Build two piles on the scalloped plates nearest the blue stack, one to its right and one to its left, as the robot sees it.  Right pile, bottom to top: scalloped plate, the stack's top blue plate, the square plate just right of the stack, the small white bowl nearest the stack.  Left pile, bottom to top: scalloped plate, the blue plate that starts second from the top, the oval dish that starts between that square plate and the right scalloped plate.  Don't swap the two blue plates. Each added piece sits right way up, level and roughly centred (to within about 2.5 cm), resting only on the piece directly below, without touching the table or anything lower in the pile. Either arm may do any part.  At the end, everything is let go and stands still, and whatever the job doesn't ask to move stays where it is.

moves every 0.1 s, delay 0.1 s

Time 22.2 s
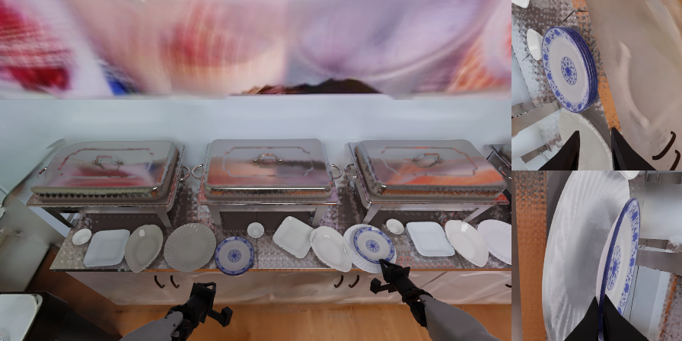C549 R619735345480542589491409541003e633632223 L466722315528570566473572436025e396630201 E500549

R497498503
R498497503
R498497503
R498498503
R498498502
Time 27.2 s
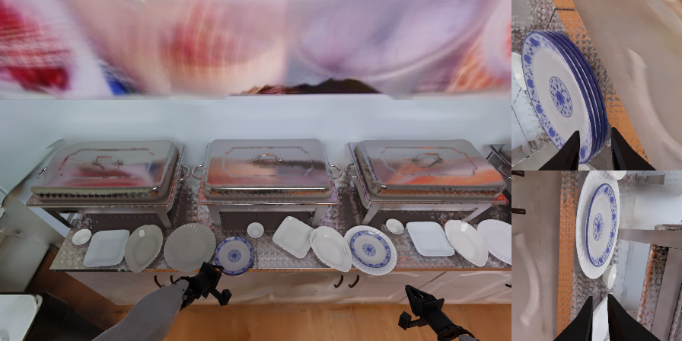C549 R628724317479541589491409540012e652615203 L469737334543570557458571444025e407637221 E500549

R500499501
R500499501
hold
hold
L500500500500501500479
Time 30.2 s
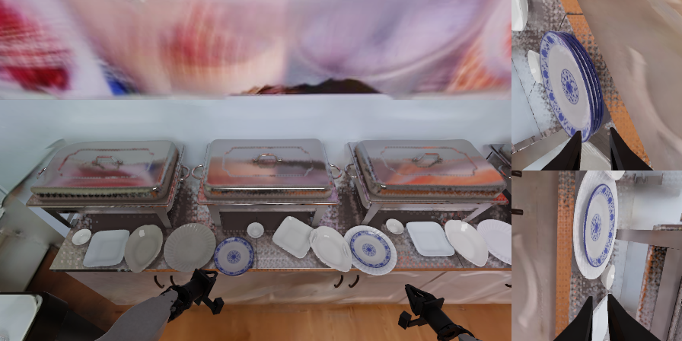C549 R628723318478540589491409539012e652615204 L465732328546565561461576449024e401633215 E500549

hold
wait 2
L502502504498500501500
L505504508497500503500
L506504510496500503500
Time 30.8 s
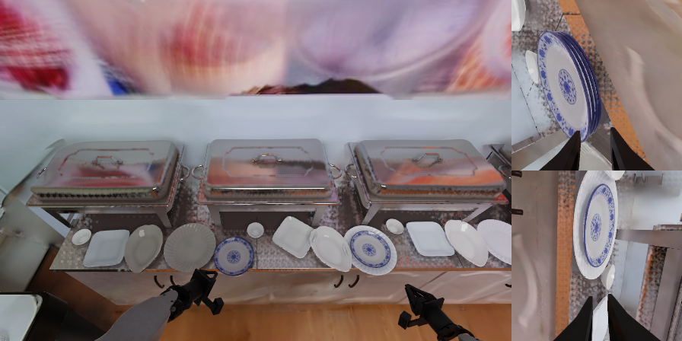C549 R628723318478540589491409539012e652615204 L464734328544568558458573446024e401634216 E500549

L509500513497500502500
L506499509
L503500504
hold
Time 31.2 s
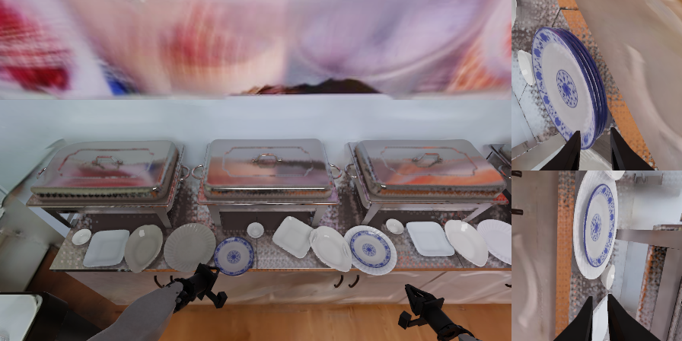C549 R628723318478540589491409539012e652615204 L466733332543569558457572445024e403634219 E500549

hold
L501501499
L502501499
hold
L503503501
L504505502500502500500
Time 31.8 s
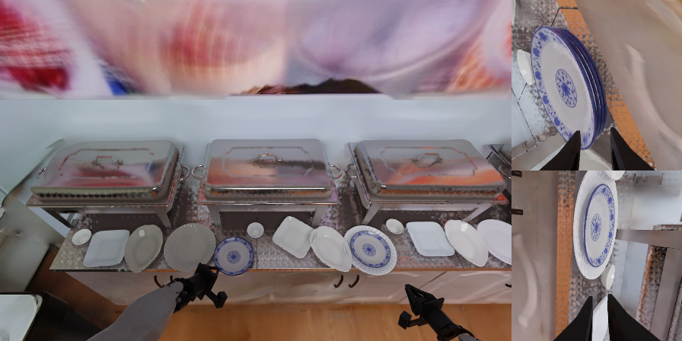C549 R628723318478540589491409539012e652615204 L466734331543570557457572445024e403635219 E500549

L505506503
L504504506501502500500
L504502508
L503502506501502500500
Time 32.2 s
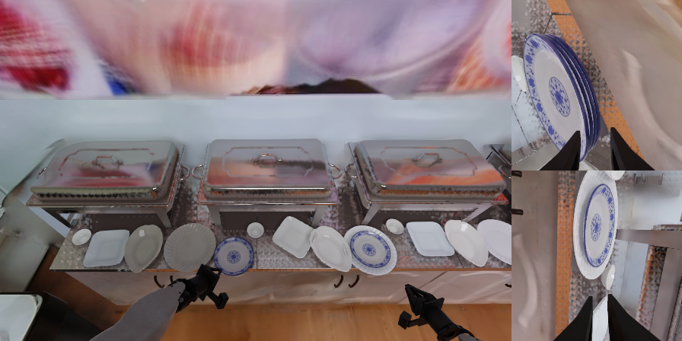C549 R628723318478540589491409539012e652615204 L467737332544570556457571445024e405636221 E500549

L503500503
L501499502
L500499502
L500499502
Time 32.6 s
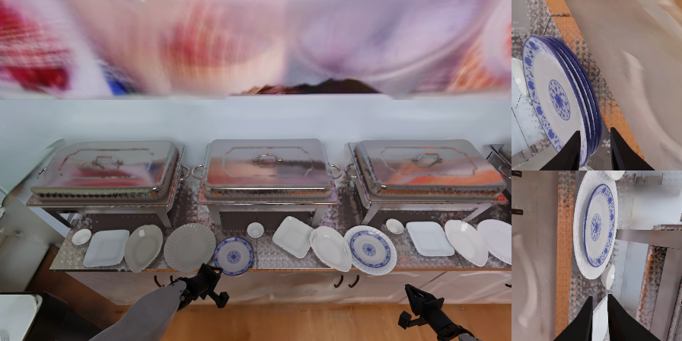C549 R628723318478540589491409539012e652615204 L468737332545570556456572446024e406636221 E500549

L500499502
L501498502
hold
hold
hold
L500499500
L499499499
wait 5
L499499499
hold
hold
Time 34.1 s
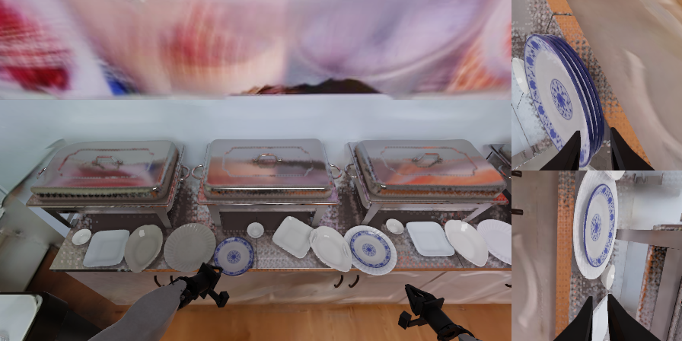C549 R628723318478540589491409539012e652615204 L469737333546569556456572446024e406636222 E500549

hold
hold
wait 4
L500500500500500500481
L500500500500500500481
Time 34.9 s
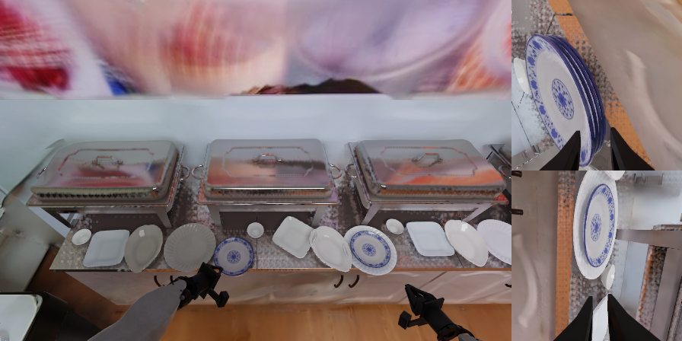C549 R628723318478540589491409539012e652615204 L468737333545569556456572446015e406636222 E500549

L500500500500500500490
hold
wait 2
L500500500499500500506
hold
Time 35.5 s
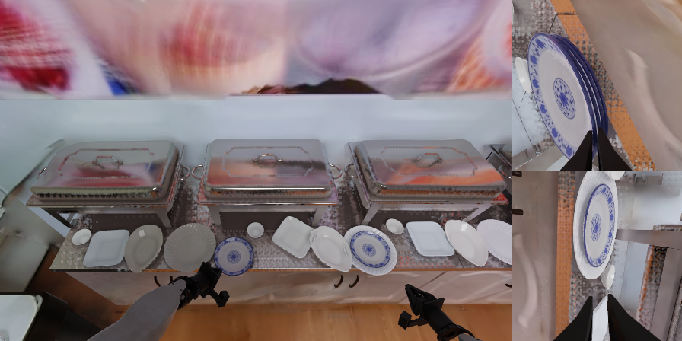C549 R628723318478540589491409539012e652615204 L468736333545569556456572447005e406636222 E500549

hold
hold
hold
L498497496503500498500
L495494493505500496500
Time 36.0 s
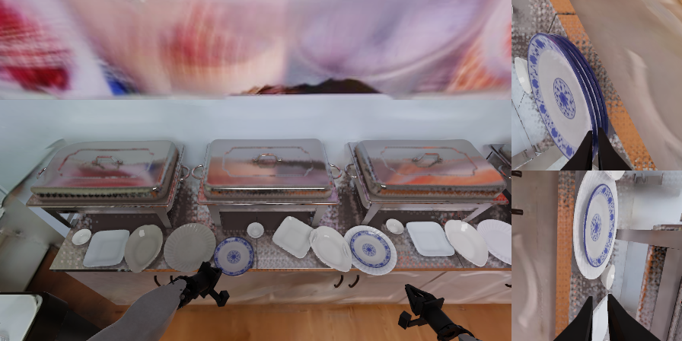C549 R628723318478540589491409539012e652615204 L468736333546569556456573447005e405635221 E500549

L491492490506500495500
L490492488504500496500
L489490488501500499500
L489489488498500501500
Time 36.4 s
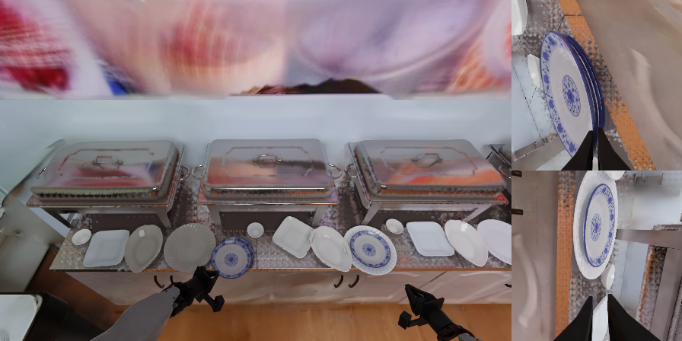C549 R628723318478540589491409539012e652615204 L465733329549564560459577451004e401633217 E500549

L490492489496500503500
L491494490495499504500
L494498493495499504500
L496500493496500504500
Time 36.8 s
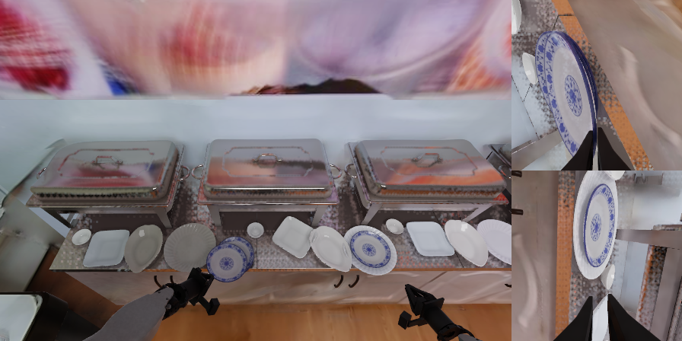C549 R628723318478540589491409539012e652615204 L462730326545570555456572446004e397631215 E500549

L498500497
L498501498
hold
hold
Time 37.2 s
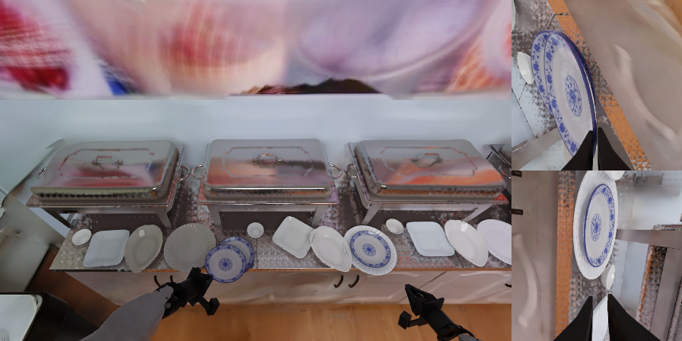C549 R628723318478540589491409539012e652615204 L462730325544571554455570445004e396630215 E500549

L500501499500500500524
L500501499500500500524
L500500500500500500516
L500499502
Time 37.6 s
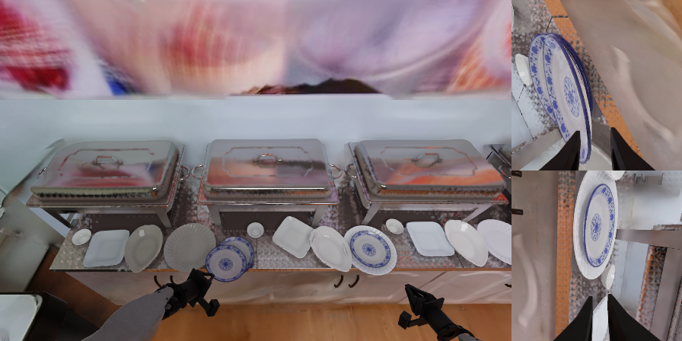C549 R628723318478540589491409539012e652615204 L462731324544572554454570445026e396630215 E500549

hold
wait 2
L503500501501496500500
L506501501503492500500
L509503499504489501500
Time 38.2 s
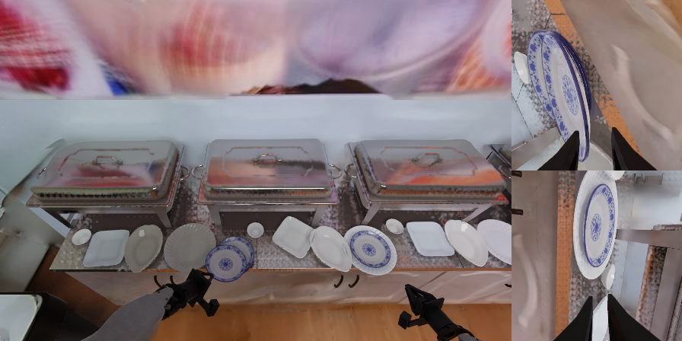C549 R628723318478540589491409539012e652615204 L460731326538571559457570443026e398631214 E500549

L517504496504488500500
L519503496504488500500
L518503496505488500500
L513501499504490500500
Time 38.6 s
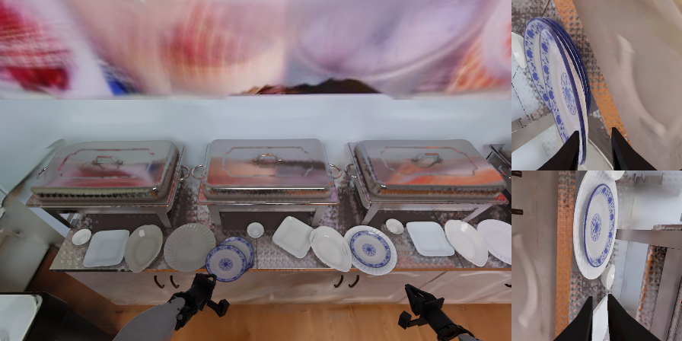C549 R628723318478540589491409539012e652615204 L465733325528568567465573441026e403635210 E500549

L510502499503492500500
L507500500502496500500
L504499500
hold
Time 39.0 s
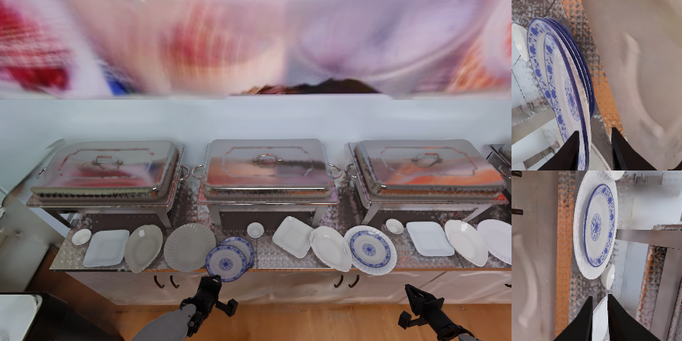C549 R628723318478540589491409539012e652615204 L468733324524567571469574440026e407638208 E500549

hold
hold
L500499501500499500473
L500499501500499500473
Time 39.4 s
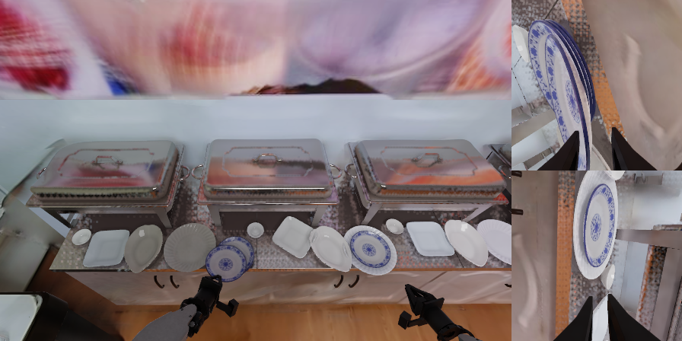C549 R628723318478540589491409539012e652615204 L468733325523566571469575441009e407638208 E500549

L500499500500500500485
L500502498
hold
hold
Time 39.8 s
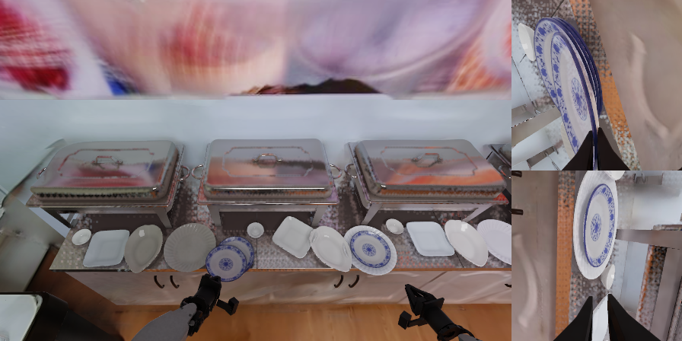C549 R628723318478540589491409539012e652615204 L468732326524565572470575441003e407638207 E500549

L499497496504499497497
L500493494508498494497
L500490489514497490497
L500486488517496487497
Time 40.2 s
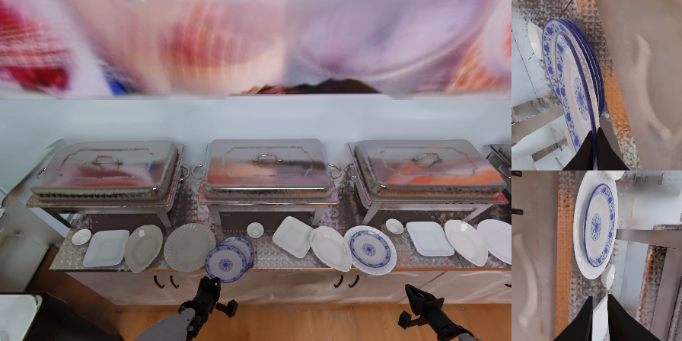C549 R628723318478540589491409539012e652615204 L467730323526556578476582449003e408638204 E500549

L487487501514493489497
L476490512509491493497
L461491530506488497497
L450487545505487499497
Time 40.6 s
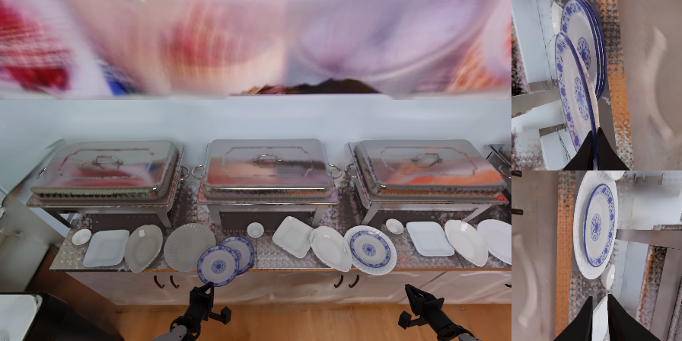C549 R628723318478540589491409539012e652615204 L459730323522544587490590457003e409638199 E500549

L453492544503489499497
L460496539503493499497
L469504530503497500497
L474509526503499499497
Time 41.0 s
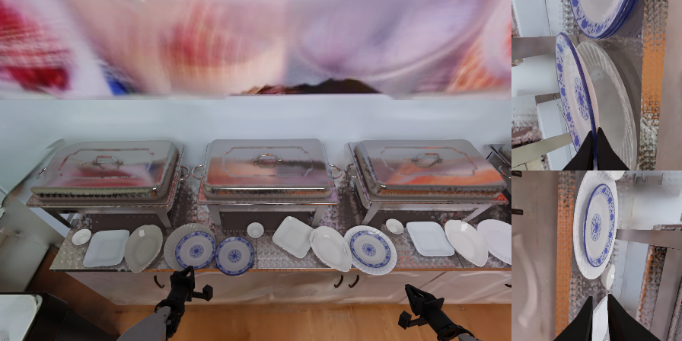C549 R628723318478540589491409539012e652615204 L440731336511544589494590457003e410640205 E500549

L479508522
L484504520503499499497
L493496515503500499497
L500492511503500499497
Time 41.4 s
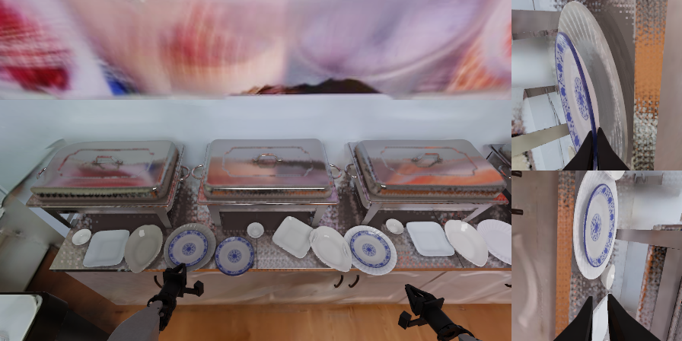C549 R628723318478540589491409539012e652615204 L432737340510544589494590456003e412641210 E500549

L503491508503500499497
L502491508
L502491508
L502492507
L502493506
L501495505
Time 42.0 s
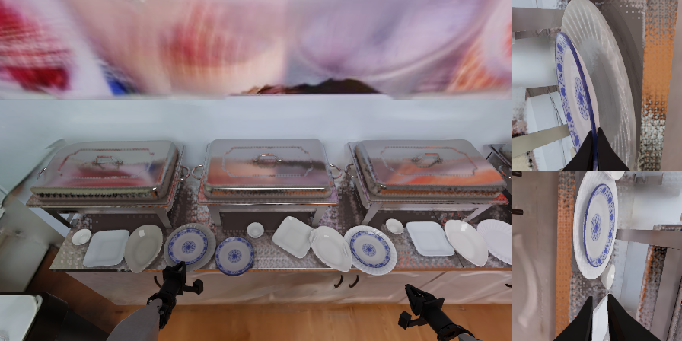C549 R628723318478540589491409539012e652615204 L433735341510542590494591458003e413641211 E500549

L500497503
hold
hold
hold
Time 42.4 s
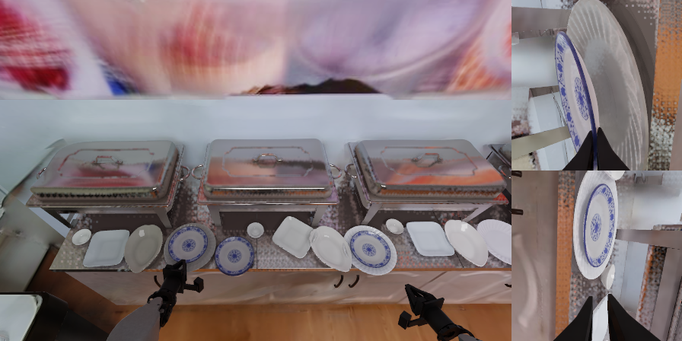C549 R628723318478540589491409539012e652615204 L433735342511542590495591459003e413641212 E500549

hold
L501505501500500501497
L502510502501500503497
L503510500
L503509497
L501506496499501500514
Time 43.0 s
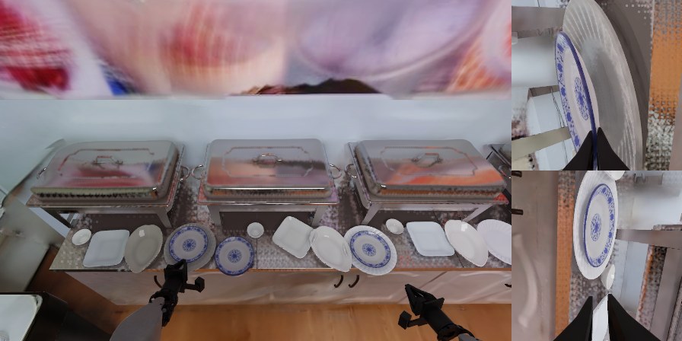C549 R628723318478540589491409539012e652615204 L433737343510541591494591460003e415642213 E500549

L500505497499500500509
L499502499499500501507
L499503498
L500504498
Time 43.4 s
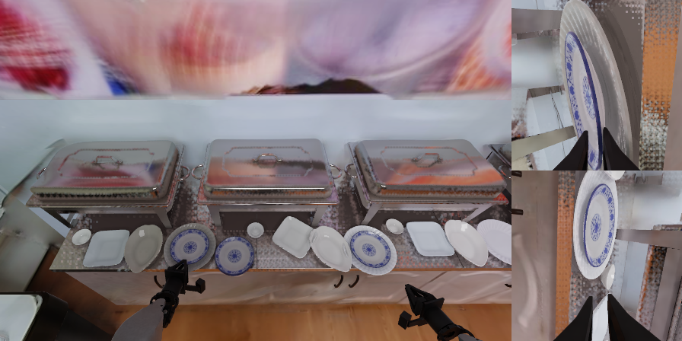C549 R628723318478540589491409539012e652615204 L433738342510541591494591460012e415642213 E500549

L500503498
L500503498
L500502499
hold
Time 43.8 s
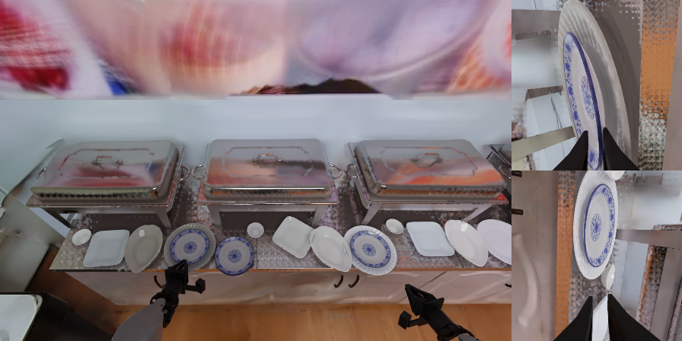C549 R628723318478540589491409539012e652615204 L434738342510541590493591459012e415642213 E500549

hold
L499497492
L498494485
L500492478
L496495472
L503492465
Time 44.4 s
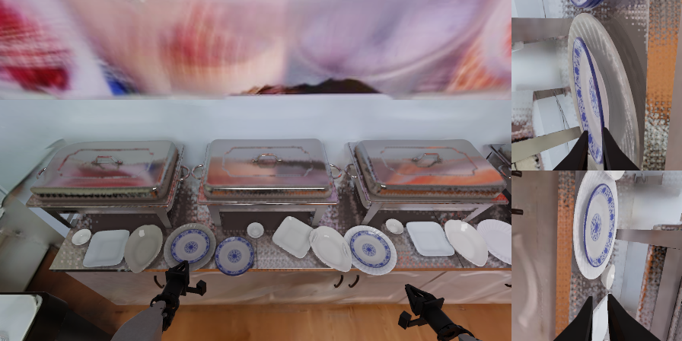C549 R628723318478540589491409539012e652615204 L435734338511540591493591460012e412640207 E500549

L512487459
L531485456499501499519
L544486454497502500519
L558493470496504500512
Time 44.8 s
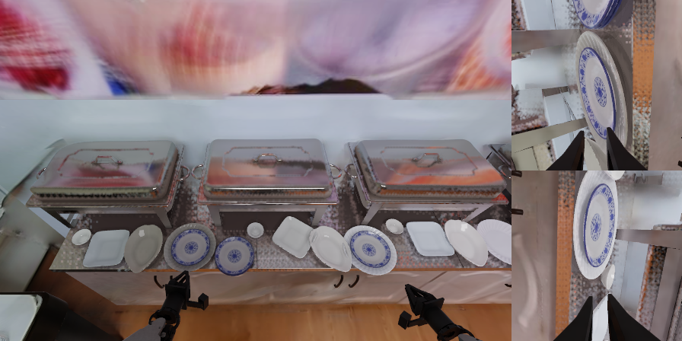C549 R628723318478540589491409539012e652615204 L444727324510541591492591459028e409638198 E500549

L569498487496506500500
L572500500496505500500
L572494509497504500500
L573493510497505499500
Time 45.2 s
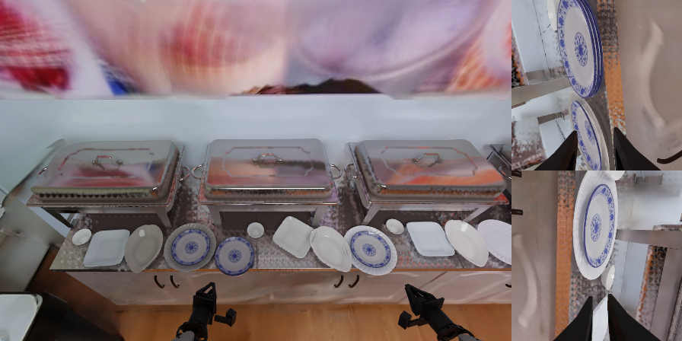C549 R628723318478540589491409539012e652615204 L471729319517548586487588454029e414641196 E500549

L572496508497505499500
L573498505497505500500
L573498505496505500500
L573498506496505500500
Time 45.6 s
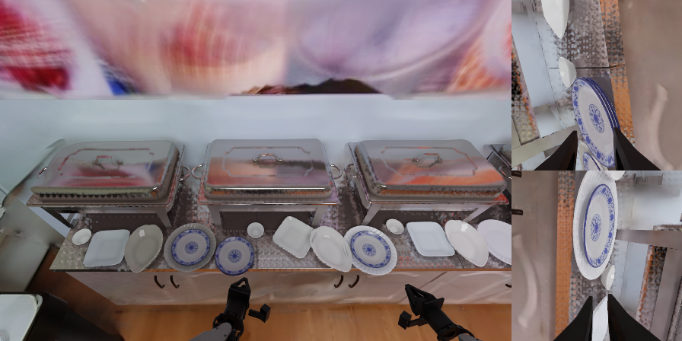C549 R628723318478540589491409539012e652615204 L499728321523552582483585450029e426646204 E500549

L571497507497505500500
L572497507497505500500
L573498505496505500500
L574498505496505500500
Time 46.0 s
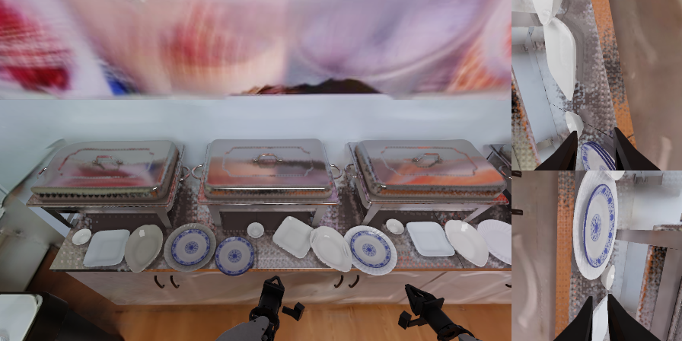C549 R628723318478540589491409539012e652615204 L526728323528557577478582447029e440650212 E500549

L574497506496505500500
L573497506496505500500
L572496506497505500500
L562498506497504500500
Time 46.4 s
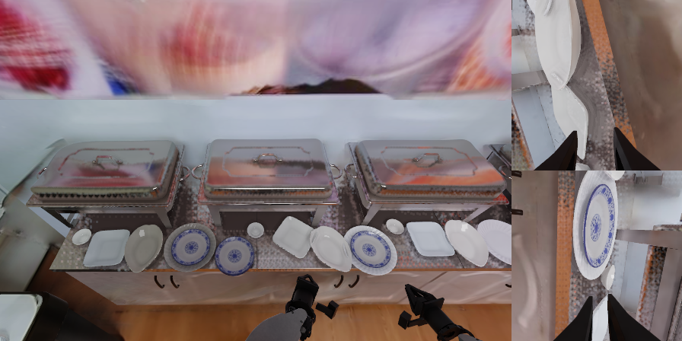C549 R628723318478540589491409539012e652615204 L553728325533561572474579445029e457652221 E500549

L553500506497504500500
L533504509
L518509511
L505509506
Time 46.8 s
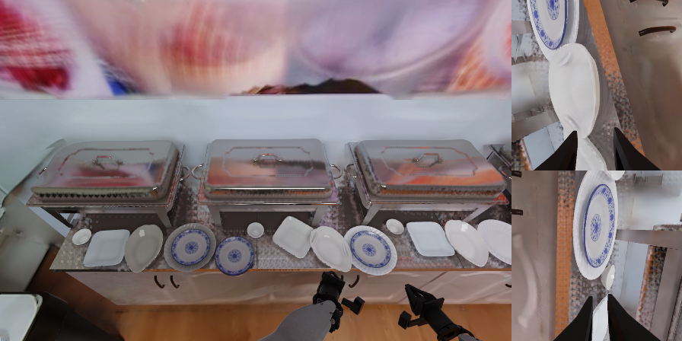C549 R628723318478540589491409539012e652615204 L569728328536562570472578445029e470651227 E500549

L500506501
L499502499
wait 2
L502503505
L505506512
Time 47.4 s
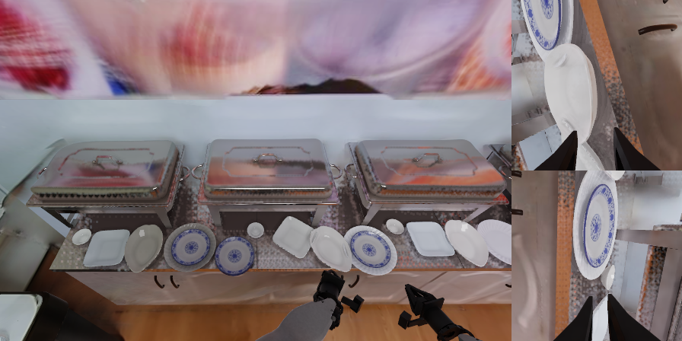C549 R628723318478540589491409539012e652615204 L568731329535563569471578444029e474651230 E500549

L507508518
L512504522
L513503519
L511505515
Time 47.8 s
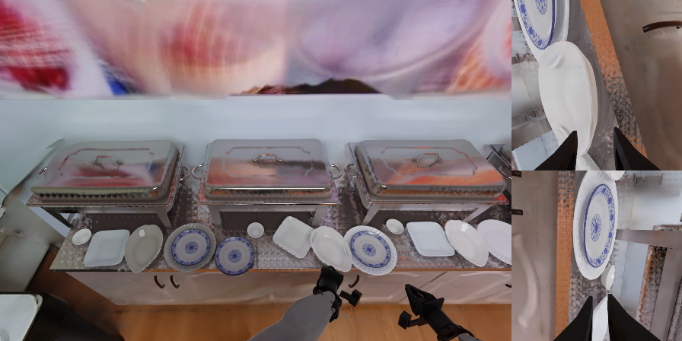C549 R628723318478540589491409539012e652615204 L570734336535563569471578444029e479649234 E500549

L508508511
L506510509e514492516
L506508509e512492516
L505505512
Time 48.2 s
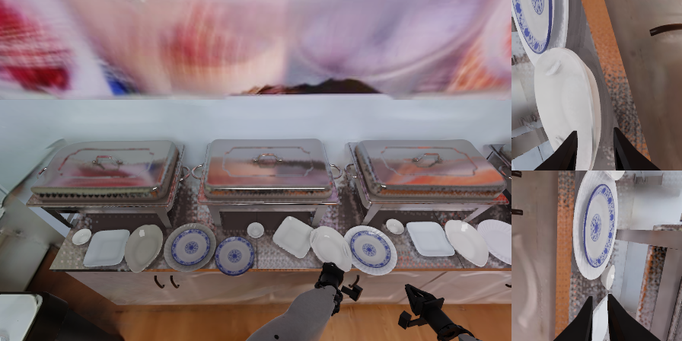C549 R628723318478540589491409539012e652615204 L572739339535564569472577443029e485646239 E500549

L504501509
L504499504
L502499501501500500470
L502499500501500500470
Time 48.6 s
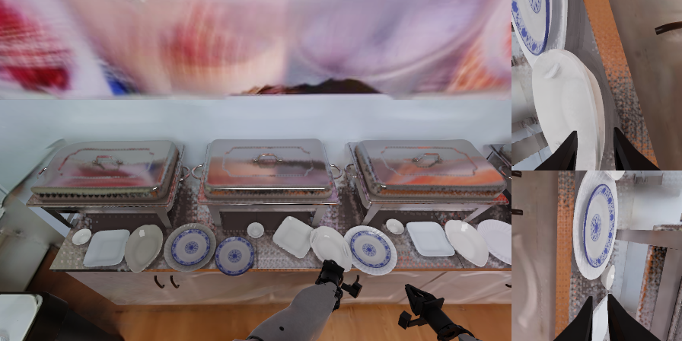C549 R628723318478540589491409539012e652615204 L573739342535563570471578444017e487645242 E500549

L501500499500500500483
hold
hold
hold
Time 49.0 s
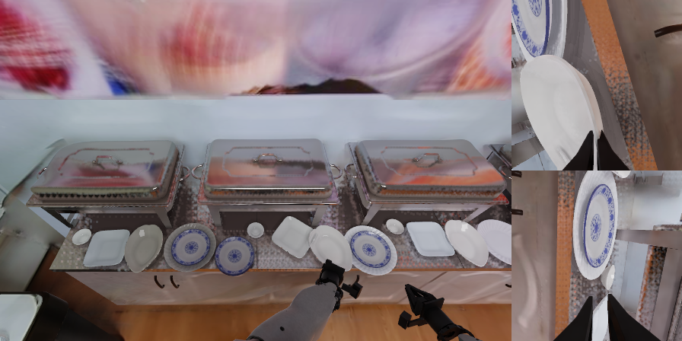C549 R628723318478540589491409539012e652615204 L574739341535563569471577444003e487645241 E500549

L501494499
L502488498
L504482498
L505479499
L505480500
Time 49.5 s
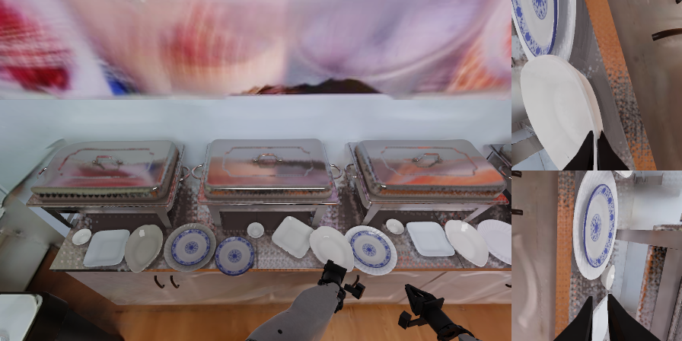C549 R628723318478540589491409539012e652615204 L574736339534565568471576442003e485646240 E500549

L504481501503501499497
L504486502e491500504
L503491502e494499505
L501494504
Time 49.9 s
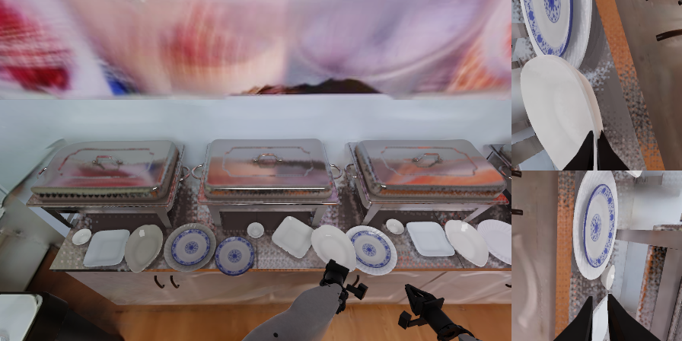C549 R628723318478540589491409539012e652615204 L575733337535565567471576442003e481647240 E500549

L500492508
L502491508
L503491507
L503492506
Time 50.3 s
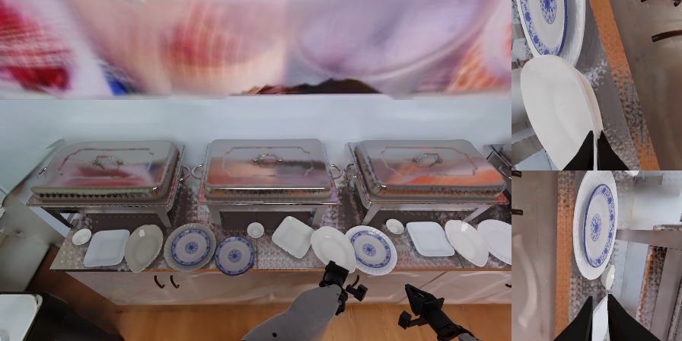C549 R628723318478540589491409539012e652615204 L575733338535564568471577443003e481647240 E500549

L502495503
hold
hold
hold
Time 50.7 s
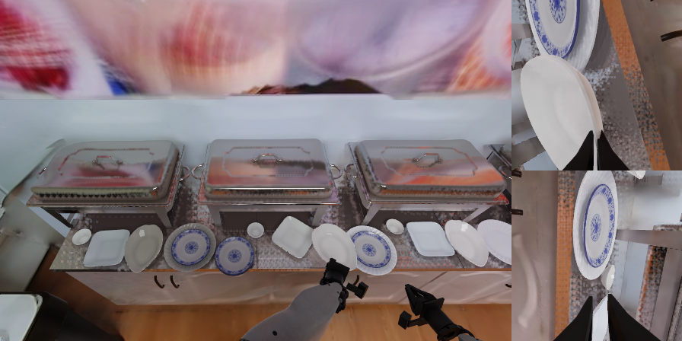C549 R628723318478540589491409539012e652615204 L575731339535563569471578444003e480647241 E500549

hold
L501491498498500504497
L502481496495500507497
L494468498494499509497
L485461501495499510497
L458473506498497507497
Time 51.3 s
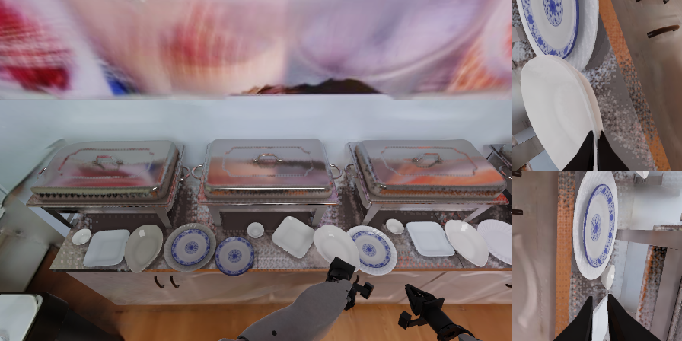C549 R628723318478540589491409539012e652615203 L575721335527573562463568437003e473647242 E500549

L434490511500495503497
R491500503500501500512 L415507508500493502497
R482501505499503501512 L410513503498492502497
R465501510498506502508 L415513497498493502497
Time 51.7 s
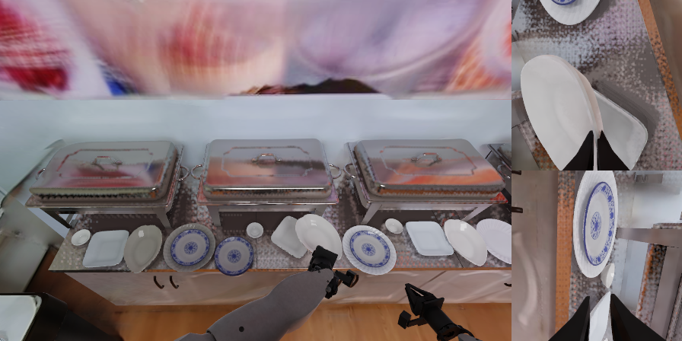C549 R627723318481541589491409540023e650617204 L549717341521572566466569436003e455647241 E500549

R450502513498507504500 L421508497498494501497
R435502516498508505500 L425504498499494500497
R430503517498510505500 L423501503500494500497
R427503519498511505500 L421502503500494501497
